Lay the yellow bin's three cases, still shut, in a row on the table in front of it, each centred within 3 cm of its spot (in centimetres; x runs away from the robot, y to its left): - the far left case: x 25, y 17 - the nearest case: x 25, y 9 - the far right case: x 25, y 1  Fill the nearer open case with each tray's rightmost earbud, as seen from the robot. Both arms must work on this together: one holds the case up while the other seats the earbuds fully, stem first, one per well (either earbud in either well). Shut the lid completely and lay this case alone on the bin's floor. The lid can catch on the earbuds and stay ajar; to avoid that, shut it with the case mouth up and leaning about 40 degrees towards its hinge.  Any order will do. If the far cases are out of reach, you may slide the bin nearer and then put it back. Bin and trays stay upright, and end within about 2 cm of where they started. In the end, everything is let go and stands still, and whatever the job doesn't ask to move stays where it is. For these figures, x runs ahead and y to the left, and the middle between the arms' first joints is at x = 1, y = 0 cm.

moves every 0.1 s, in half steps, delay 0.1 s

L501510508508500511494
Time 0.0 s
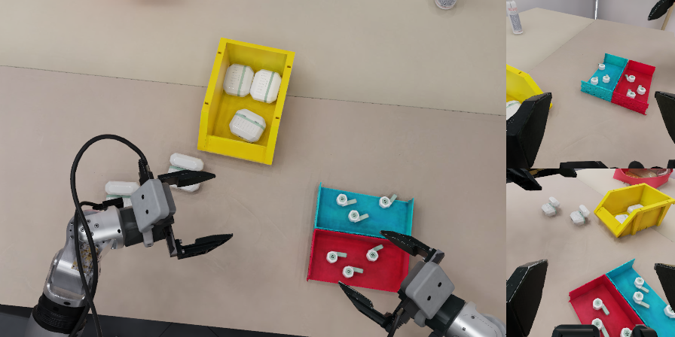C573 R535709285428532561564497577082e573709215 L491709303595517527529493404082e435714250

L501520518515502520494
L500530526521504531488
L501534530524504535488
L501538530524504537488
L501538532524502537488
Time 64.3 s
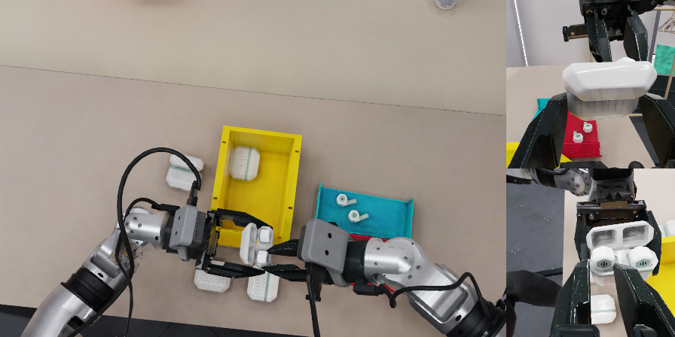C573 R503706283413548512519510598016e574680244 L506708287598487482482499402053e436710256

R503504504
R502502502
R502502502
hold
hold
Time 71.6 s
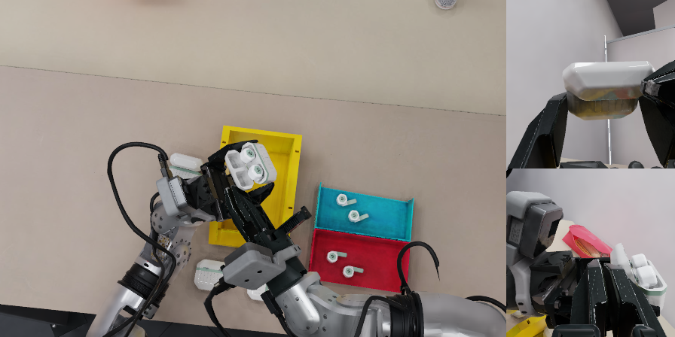C573 R493688303448501585569442543001e562685258 L503686310567430524534500406053e454720258

R507490507
R509494507
R507498507
R507500505
R507502505
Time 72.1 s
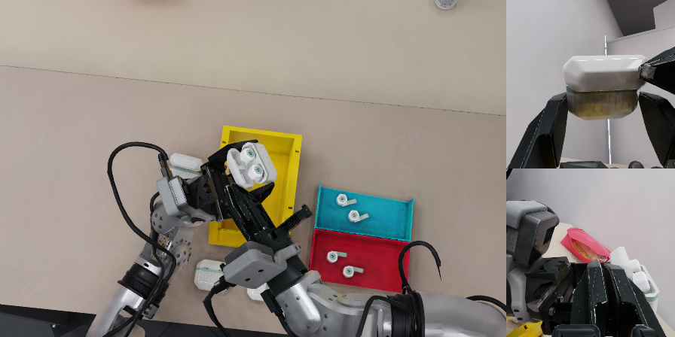C573 R493686303448499585570442542001e562685258 L503686310567430525534499406053e454720258

R505504503
R505504503
R505506503
R505508503
R505508503
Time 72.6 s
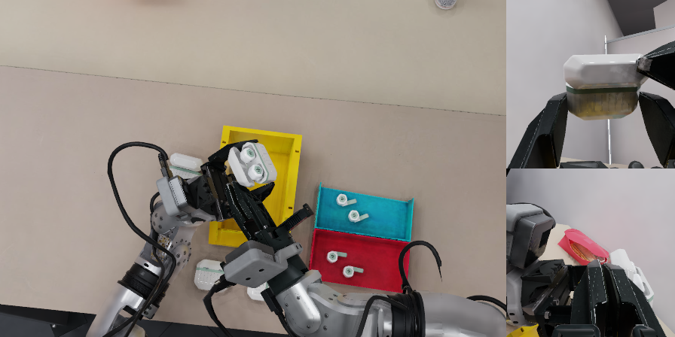C573 R493685304449498586571442541001e562684258 L503686310567430525534499406053e454720258

R502508502
R502510502
R502508502
R500504502
R498498500
R496498499
R496502499
R495502497495496497500
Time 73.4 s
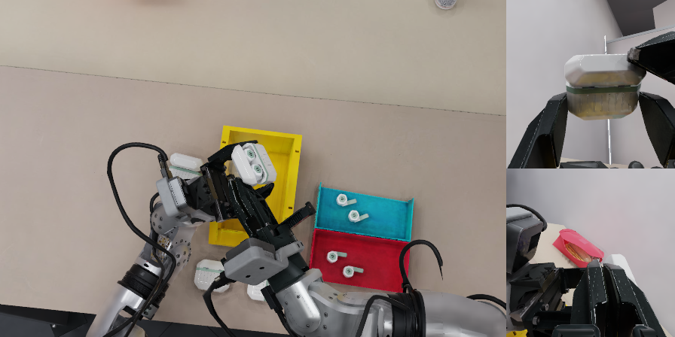C573 R494684304451497587572442538001e562683258 L503686310567430524534500406053e454720258

R498502498495496497500
R497496494498494498500 L499502506
R495498495 L499502506
R493500493
R489500492
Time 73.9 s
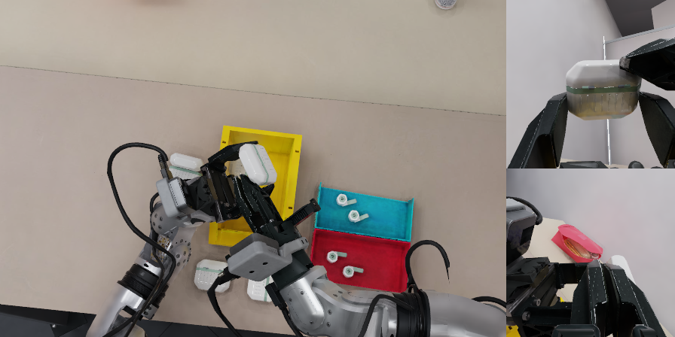C573 R496684305452499588571441539001e562683257 L503686309567430524533500406053e454720258

R489500492498494502500
R489500492498494502500
R489500492498494502500
R491500491
R491502493
R495502497
hold
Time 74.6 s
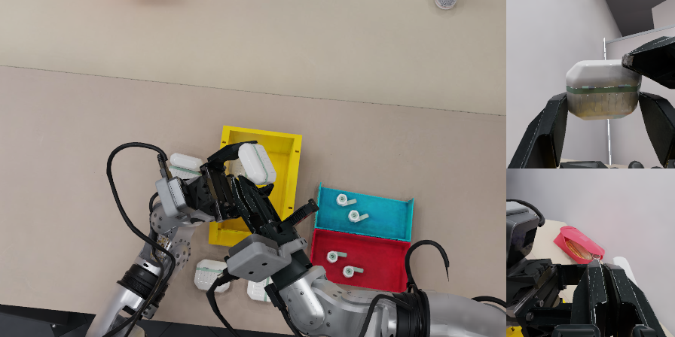C573 R495684305451499587571441540001e562683257 L503686310567430524534500406053e454720258

hold
hold
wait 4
R504502485
R506502475
R508504470
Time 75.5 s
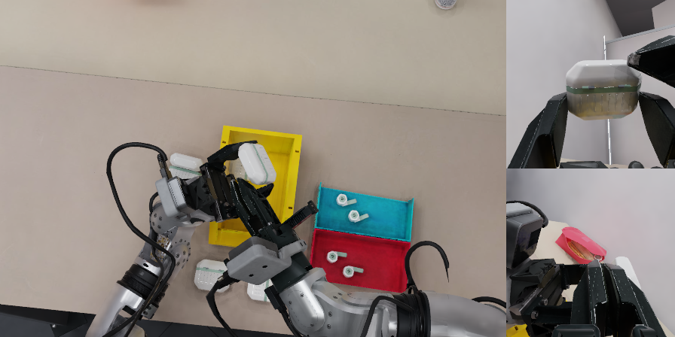C573 R495684303450499586571442540001e563683257 L503686310567430524534500406053e454720258

R505504479
R505502483
R506502485
R505502483
R503502483
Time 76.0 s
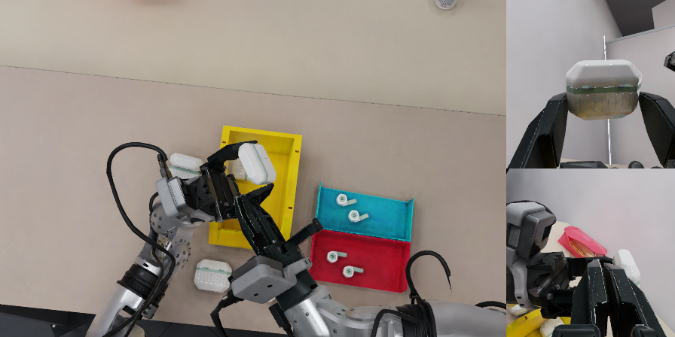C573 R496684298450499586571442541001e564683256 L503686310567430524534500406053e454720258

R505504483
R504504489
R503502495
hold
hold
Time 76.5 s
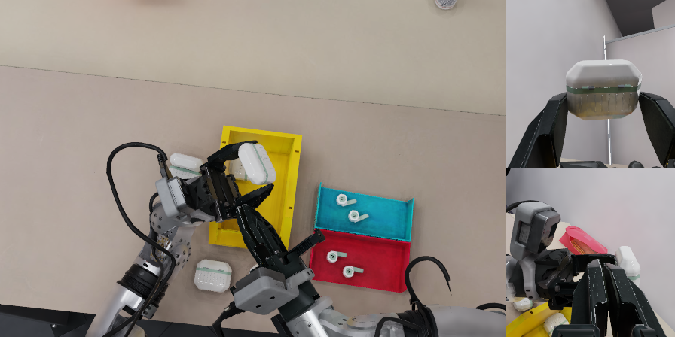C573 R496685296450499586571442541001e565683255 L503686310567430524534500406053e453720258

hold
R528488496500500500540 L502512500498500510500
R555474491498500500540 L504522499497502523500
R551474490498498502540 L506522497497504523500
R546490485489492510540 L510528496496506527500
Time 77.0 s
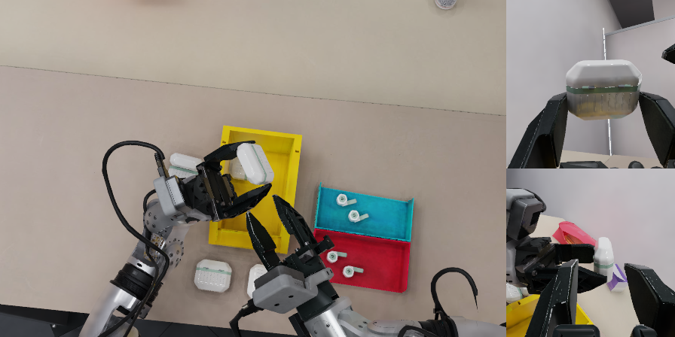C573 R504682296452500588571441539040e570680249 L503687310572435524533502406053e451719258

R552510486480488515535 L508532497495506531500
R559510491482490515519 L506532497495504531500
R548510486483484519506 L508534497495504531500
R553516490481484521500 L508538497493506535500
R548516495484488517500 L506532499495504531500
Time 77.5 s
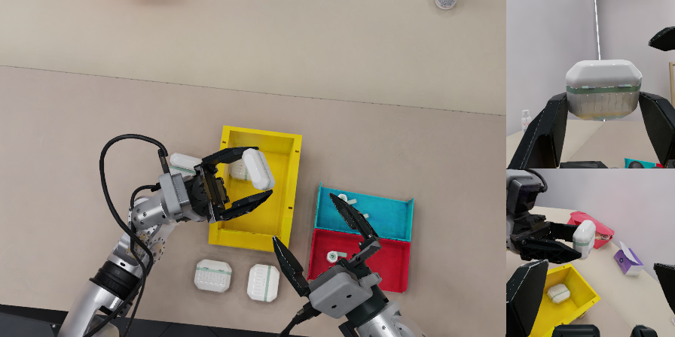C573 R518688293446511583573457553081e578676230 L504694310587456523529507404053e445715259

R545514493485486519500 L506530499495504531500
R555526491478486518500 L506532499495504533500
R556524495480492515500 L502528500496504529500
R556524495479492519500 L504530499496504529500
R564530494475492520500 L504532499495504533500
